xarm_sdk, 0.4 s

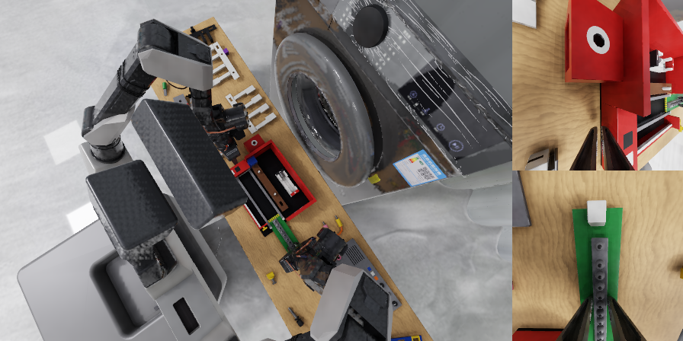R 250 -209 364, 1 26 -97, -100 1 -1, 13. L 248 119 364, 0 -50 -87, -1 -87 50, 0. Camera 186 -105 1167, 13 19 -97, 83 -56 0
right.set_servo_cartesian([250.5, -208.9, 364.0, -179.4, 14.8, -90.3])
right.set_gripper_position(128)
left.set_servo_cartesian([247.6, 118.9, 364.0, 150.0, -0.2, -0.4])
left.set_gripper_position(0)

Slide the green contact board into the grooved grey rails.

right.set_servo_cartesian([250.3, -180.6, 364.8, -178.9, 14.5, -89.9])
right.set_gripper_position(3)
